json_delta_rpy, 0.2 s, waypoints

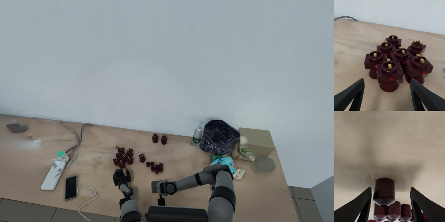R 296 84 28, 40 6 -91, -17 98 -1, 50. L 373 348 77, 92 32 -20, 33 -94 0, 59. Camera -123 33 1240, 67 2 -74, 4 -100 1

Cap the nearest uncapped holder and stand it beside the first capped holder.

{"right": {"position": {"x": 5.1, "y": -1.9, "z": 11.9}, "rotation": {"roll": -1.7, "pitch": 6.7, "yaw": 4.6}, "grip": 0.56}, "left": {"position": {"x": 0.1, "y": -0.1, "z": 0.1}, "rotation": {"roll": 0.0, "pitch": -0.1, "yaw": 0.0}, "grip": 0.66}}
